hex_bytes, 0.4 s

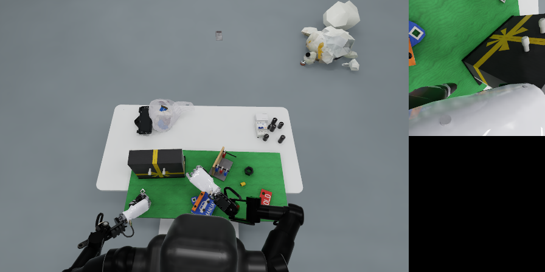R -45 1070 338, -53 80 27, -70 -60 39, 58, tips -57 103 188, -61 181 203, -63 120 151, -83 124 141, -103 129 132. L -329 1230 269, -16 76 63, 99 10 14, 39, tips 36 109 188, 38 184 198, 43 126 147, 64 131 139, 85 135 132. Camera 1286, 1 88 47, 100 -1 0

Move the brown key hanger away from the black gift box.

8008008008008008004BB8008008008008008008008008008008008008008008007BC82188B7F77F77F383F800800800800800800800800800800800800800800800
